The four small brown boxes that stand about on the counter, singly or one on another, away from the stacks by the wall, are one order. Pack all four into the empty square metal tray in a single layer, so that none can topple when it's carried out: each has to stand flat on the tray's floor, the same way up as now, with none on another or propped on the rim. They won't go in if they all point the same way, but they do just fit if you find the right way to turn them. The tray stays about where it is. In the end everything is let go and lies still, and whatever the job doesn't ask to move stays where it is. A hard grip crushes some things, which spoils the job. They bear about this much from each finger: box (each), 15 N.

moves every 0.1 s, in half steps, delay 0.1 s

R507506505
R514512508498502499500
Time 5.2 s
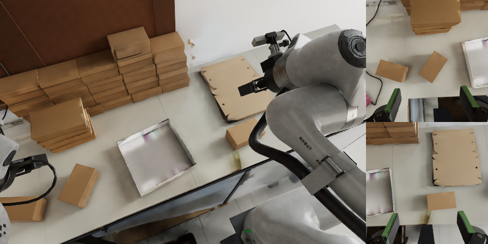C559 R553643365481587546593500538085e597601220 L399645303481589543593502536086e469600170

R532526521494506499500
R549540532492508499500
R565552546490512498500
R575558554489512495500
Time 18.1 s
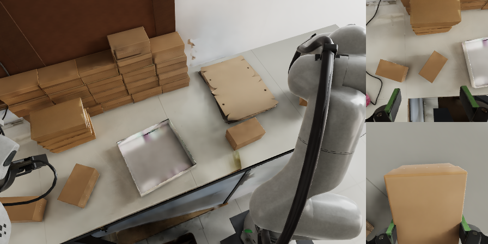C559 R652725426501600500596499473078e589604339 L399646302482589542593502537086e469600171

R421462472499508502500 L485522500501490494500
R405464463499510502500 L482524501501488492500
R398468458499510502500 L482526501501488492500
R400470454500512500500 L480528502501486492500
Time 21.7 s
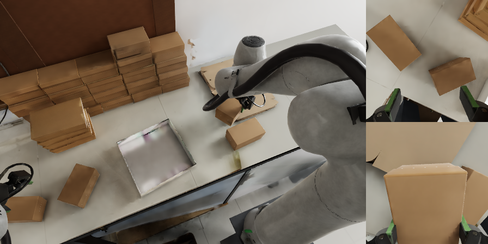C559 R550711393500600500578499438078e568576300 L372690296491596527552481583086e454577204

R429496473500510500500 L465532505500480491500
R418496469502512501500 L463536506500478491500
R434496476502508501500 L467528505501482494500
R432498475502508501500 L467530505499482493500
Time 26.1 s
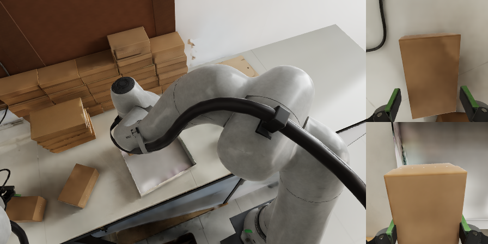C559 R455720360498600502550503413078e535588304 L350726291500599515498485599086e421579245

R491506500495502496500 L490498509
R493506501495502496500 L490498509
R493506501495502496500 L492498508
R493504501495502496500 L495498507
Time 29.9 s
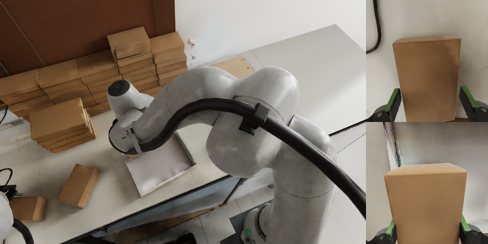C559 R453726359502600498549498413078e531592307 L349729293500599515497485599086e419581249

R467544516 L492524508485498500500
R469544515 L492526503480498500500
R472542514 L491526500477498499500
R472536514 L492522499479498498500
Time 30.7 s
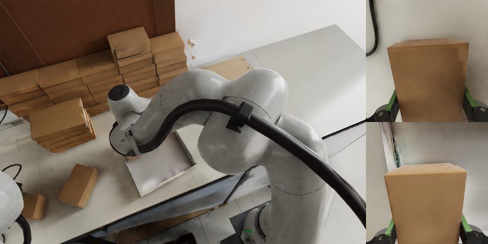C559 R452732360502600498549498413085e528595308 L348734294499600503497497600079e418584256

R475516513 L498504495493498497500
R475518513 L500504496493498497500
R480518511 L500504496494498498500
R484514506 L499504497495498496500
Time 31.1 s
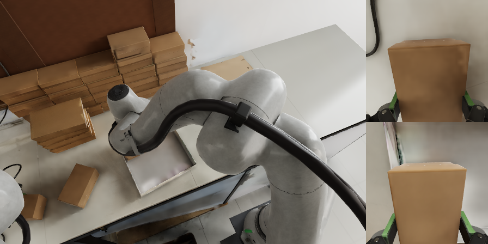C559 R450733361500600499549499413085e527596309 L348734294499600501497499600079e417584256

R489508504
R495502502
hold
R506488501 L500494500
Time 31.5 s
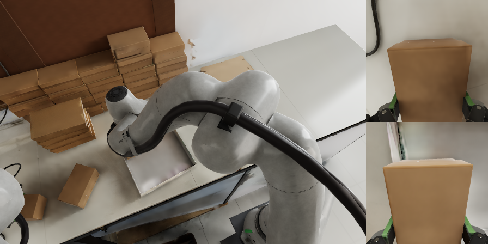C559 R448735361500600499549499413085e526597310 L348735294501600500496500600079e417585257

R512482497 L500484500
R516474494 L500476500
R522466490 L502470501
R523460488 L506464502
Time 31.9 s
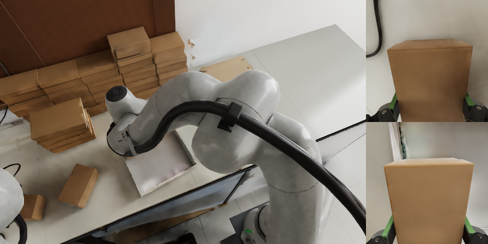C559 R448734362500600499549500413085e526597310 L347734293500600498496502600079e417584257

R525456487 L508458506
R529456484 L511454505
R531456483 L513454506
R531464483 L513462506
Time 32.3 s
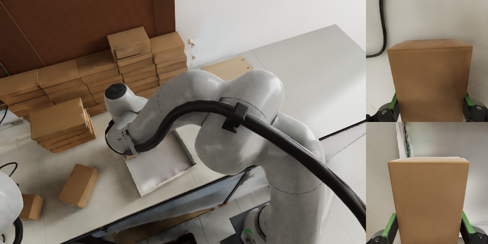C559 R447730362498600500549501413085e527595309 L346731293500600498496502600079e418583255

R531472483 L514472504
R531480483 L514480504
R531484483 L514484502
R531486483 L514486502
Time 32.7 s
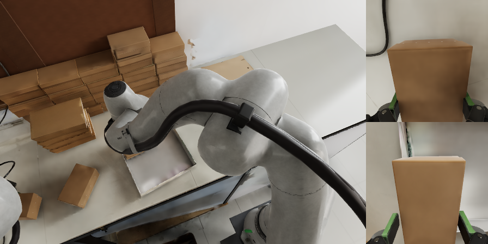C559 R448728362499600500549501413085e528594308 L346729293500600498496502600079e419582253

R526486485 L514486504
R517488490 L514486502
R509492495 L513488501
R503498497 L510492498
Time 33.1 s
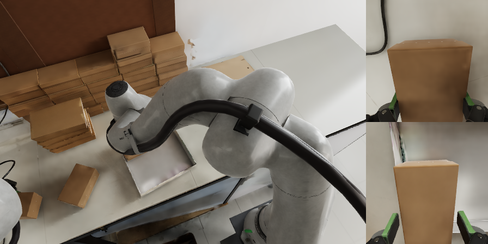C559 R451726360500600500549499413085e530592306 L347727294501600499496501600079e420582252

L505498498
R497506501
R497504503
R496504505 L497504501
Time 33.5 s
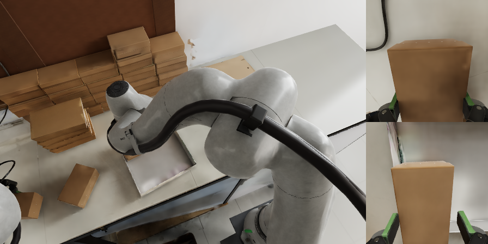C559 R452726359500600499549499413085e531592306 L349727294501600500496500600079e421581251

R496504505 L496502500
R494504504 L496502500
R494504504 L496502500
R494504504 L495502502
R494504504 L495502502
R494504504 L495502502
R494504504 L495502502
R494504504 L495502502
R494502504 L495502502
R495502502 L495502502
L496502500
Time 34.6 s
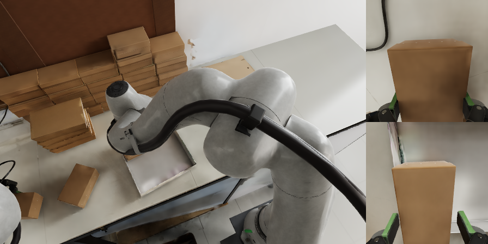C559 R451726360500600499549499413085e530592306 L348726294501600500496500600079e421581251

L497504501
L498504499
hold
hold
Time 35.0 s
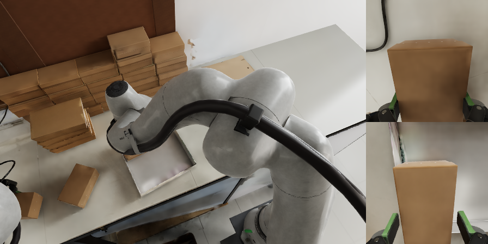C559 R451726360500600499549499413085e530592306 L348727294501600500496500600079e420581251

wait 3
R504488500 L501488503
R506476501 L504476502
R536470503502502501500 L523454508502506501500
R566466504 L546436514502510501500
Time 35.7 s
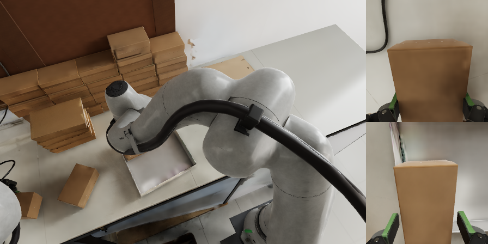C559 R451726360500600500549500413085e531591306 L347726294499600499498501600079e421580250

R593468506504502502500 L575426519503516499500
R612474503 L598426521502518496500
R620478500 L610428517502520494500
R621482498504496502500 L615442515503522493500
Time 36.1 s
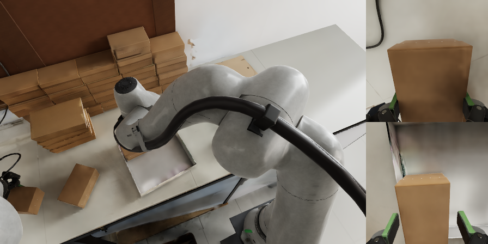C559 R461724363500600501546501411085e536588304 L355718299498600498507502600079e426577243

R620484495506496502500 L620454515502522494500
R618484494505496504500 L622464516502524494500
R595484493504494502500 L599474508502518494500
R595484493504494502500 L599480508502520496500
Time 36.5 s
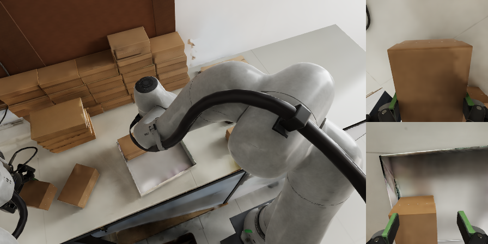C559 R475723364499600502545502411085e542584302 L369713303499600499519501598079e431575235

R596486496506494502500 L599484508502520496500
R606488498506494502500 L610486513502524496500
R591488496504494502500 L592486509502518496500
R595486498504494502500 L594486510501520498500
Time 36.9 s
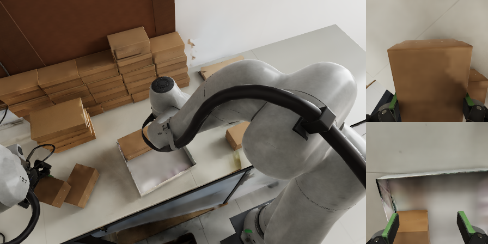C559 R486723365498600503544504410085e548581301 L381712307499600500530500595079e434574231

R595486498506494502500 L594486510501520498500
R604486497506494502500 L604488512501524498500
R589488495506494502500 L588488508499518497500
R592486494506492501500 L590488509499520497500
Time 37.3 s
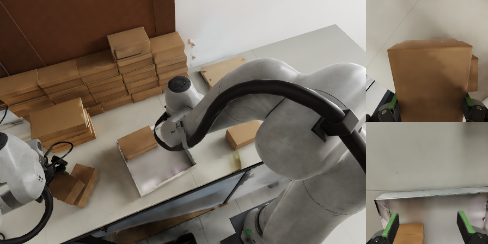C559 R498723367497600505543505410085e553579299 L392712310499600500541500591079e436574229

R592486494506492501500 L592488509499520497500
R600488495506492501500 L602490511499524497500
R586488494504494502500 L587490505499518497500
R590488493504494502500 L589490506499518497500
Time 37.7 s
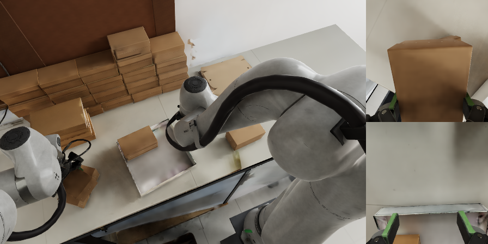C559 R509723368497600506543507410085e558577297 L404712314499600500551501586079e438573228

R592488494506494502500 L591490507499520497500
R600488495506492502500 L602488511500522496500
R584490493506492502500 L587490505500518496500
R585488491506492502500 L589490506500518496500
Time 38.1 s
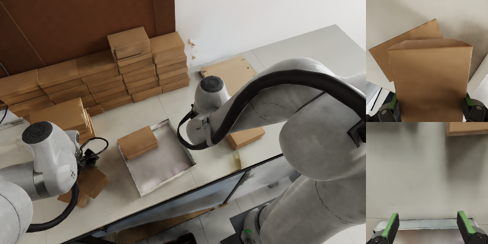C559 R521723369496600507542508410085e563576296 L415711318498600500561501579079e440573228

R586490492506492501500 L593490507500518496500
R595490493506494501500 L603490510500520496500
R580490491504494500500 L586490507500516496500
R582490492504494502500 L587490510500516496500
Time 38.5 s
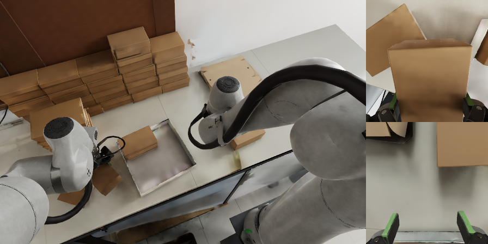C559 R532723370496600509541510409085e567575294 L427711321498600500570501572079e441573229

R585490491506492502500 L588490512498518495500
R595492493506492502500 L597492518498522495500
R576492490506492502500 L579492515498516495500
R578494490506492502500 L579500515498518495500
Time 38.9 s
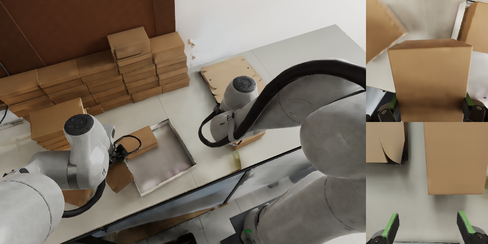C559 R544723372496599510541511409085e571575293 L439710324498600502577501564079e442573230

R580496491506492502500 L578506516495518496500
R583498490506494502500 L580510517495518496500
R578500490506494502500 L577512518495518496500
R568502488504494502500 L567514516496516494500
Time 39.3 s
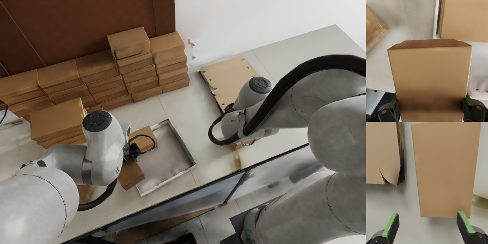C559 R555724373495599512541513409085e574575292 L449711326498600501582501557079e444574232

R553504488503494503500 L555514513496512494500
R542504488503494503500 L545512511498510495500
R527502488503494503500 L531508509498508495500
R521502487504494502500 L529506508498506495500
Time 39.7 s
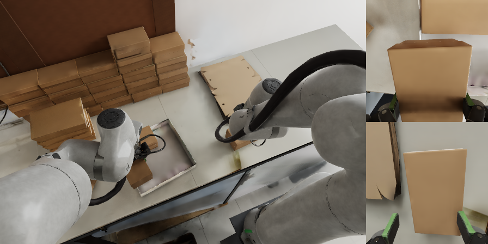C559 R563724373495599513540514410085e576575292 L455712328498600500585502553079e445574236

R516504487502494501500 L527506507500506496500
R518504488502494501500 L528506506500506496500
R521506487502494501500 L530506506500506496500
R522506490502494501500 L528506506500506496500
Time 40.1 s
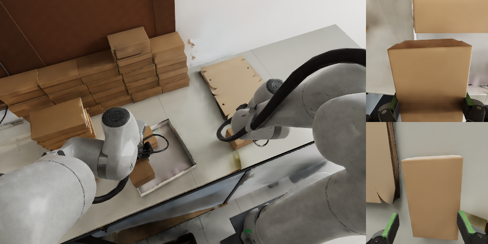C559 R565725373494599513540515410085e576575292 L457713328498600500586502551079e446574238

R520508489502494501500 L525504507500506496500
R517508490502494501500 L524504506500506496500
R511508490502494501500 L518504503500504496500
R505506489500494500500 L516502503500504496500
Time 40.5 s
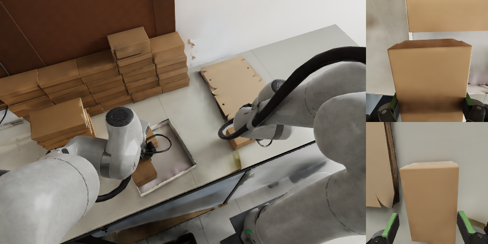C559 R568725373494599514540515410085e577575292 L458713329498600500587502550079e446574239

R501506487500494500500 L513502501501502494500
R499506487500494500500 L513502501501502494500
R499506487500494500500 L513502501
R499506487500494500500 L511502500
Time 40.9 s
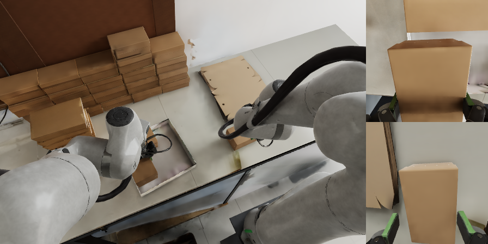C559 R568725373493599514540515410085e577575292 L459714329499600500587501549079e446574239

R500504489 L507502499
R501502494 L504500500
hold
hold
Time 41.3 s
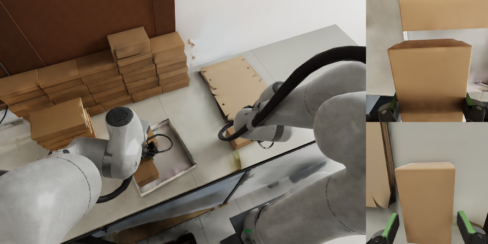C559 R568726372493599514542515411085e577575292 L460714329500600500587500549079e446574239

hold
hold
R497502501 L500508504
R497506501 L501518507
R497510501 L502526505
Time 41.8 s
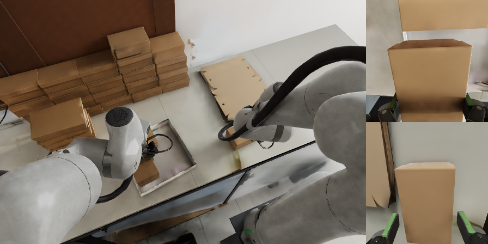C559 R568726372493599514542516411085e576575293 L460714330500600500587499549079e446575240

R499512502 L503532503
R501516503 L501532507
R502516505499498497500 L497530512
R503516508 L493528517
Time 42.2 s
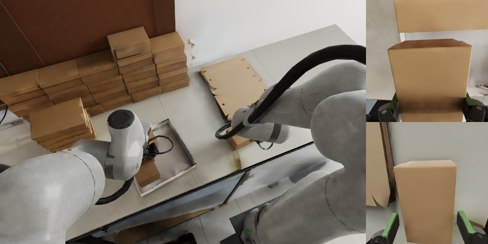C559 R567727371492599514542516411085e575575294 L461719330501600500587499548079e447575244

R502514512 L491526520
R501512518 L489528519
R499510522 L488530517
R499510522 L488530508
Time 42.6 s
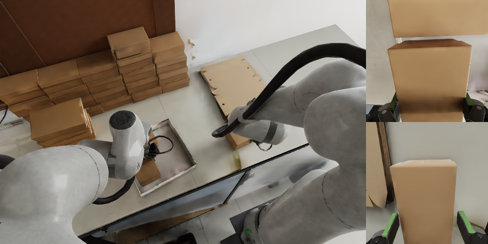C559 R567729371492599514542516411085e573575296 L461722332501600500587499549079e447577248

R499512522498500495500 L488530502
R501514518494500493500 L487528494
R500516515492500492500 L485526489
R501518513490500493500 L484526487
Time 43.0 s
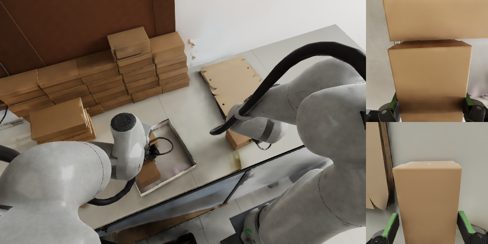C559 R567730373493599514543515411085e571576298 L460726332501600500587499549079e447578252

R500518511488502493500 L483528484
R499518508483502493500 L484530487
R499518508483502493500 L487530490
R499516506482502492500 L488528493
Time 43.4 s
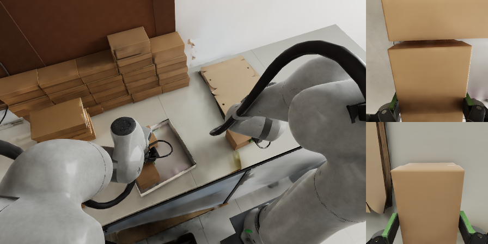C559 R567732373495599509544510411085e569577300 L460730331501600500587499549079e448579255

R501516507484504491500 L488526493
R501514507484504491500 L488520493
R502514505486504492500 L487516494
R502512505488504493493 L487510494499502502507
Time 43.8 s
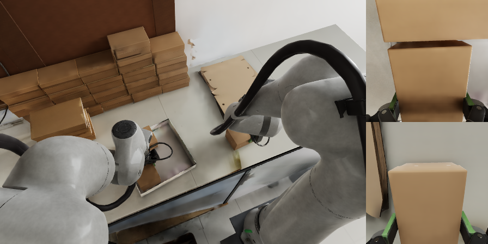C559 R566733373497600504545505411085e567577302 L460733331501600500587499549079e448580258

R504508506490504493493 L488504497501502503507
R504506506492504494495 L488502497501502503505
R502504505493504495500 L488500497
R502504505493504495500 L489500495
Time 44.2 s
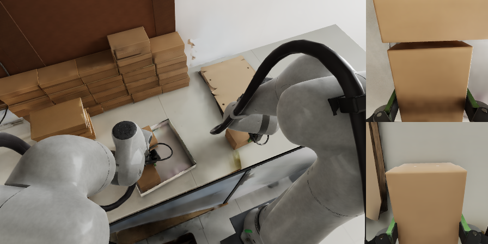C559 R567734373498600502544503410078e565578304 L460734331501600500587499549086e448580258

R502504505495502496500 L489502495
R502504505494502498500 L491500496
R503504503 L493500495
L497500497
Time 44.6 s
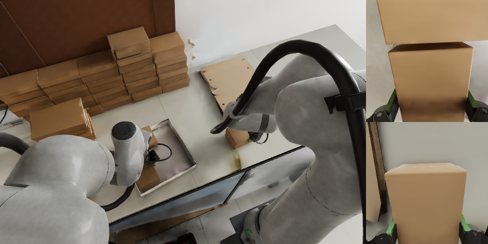C559 R567734373500600500544500410078e565578304 L459734330500600500588500548086e448580258

hold
R500492500 L499492493
R499484497 L498484488
R499476497 L499476482
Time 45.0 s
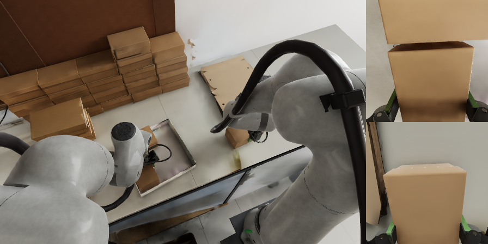C559 R567734374501600499544499410078e564578305 L458734330500600500588500548086e448580258

R497470497 L499466478
R491462496 L499460478
R487458494502500505500 L499458478
R483456493503500508500 L500456480
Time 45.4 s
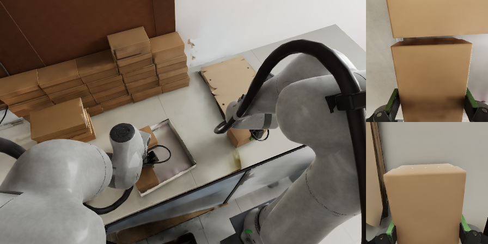C559 R569732375504600499544497410078e567578303 L458732328500600502588499548086e447579255

R484456491503502508500 L501458483
R483466488502500510500 L502466486
R484476487500500509500 L501474487
R485484485500500509500 L501482487
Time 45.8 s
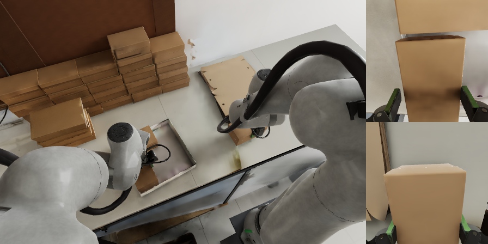C559 R569728375503600499543498410078e570576300 L458728328500600502588499548086e447577251

R487488486501500507500 L501488487494498499500
R487490486501500507500 L503488488494498499500
R487490486501500507500 L503488488
R489490486501500507500 L505488493
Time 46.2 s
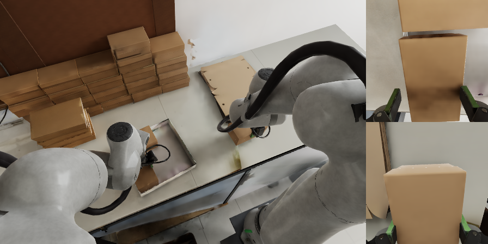C559 R568727375502600499543498410078e571576299 L457728327500600501588500548086e447577249

R490492489 L505490498
R492494492 L504494500
R497498497 L506498501
R500500500 L506502501
